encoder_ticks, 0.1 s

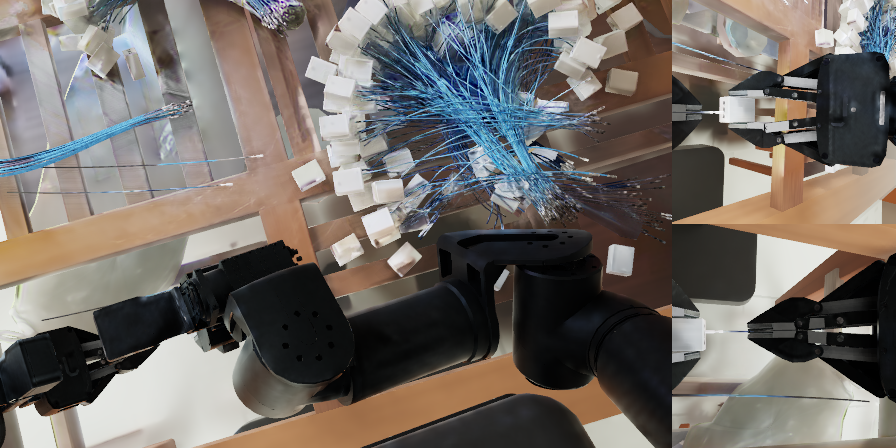R joints -32 0 77 -104 42 84 75, 281 144 20, -1 35 -94, 100 3 0, 24. L joints 24 61 -8 -110 18 -3 -59, 276 217 24, 2 -82 -57, -100 -3 0, 1. Camera 191 16 909, 16 -6 -98, -32 -95 0
1687,2051,2922,860,2527,3006,2900,24,2318,2739,1954,793,2257,2014,1374,1

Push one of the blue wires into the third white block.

1685,2051,2924,862,2522,3009,2898,0,2316,2737,1953,789,2254,2018,1378,0
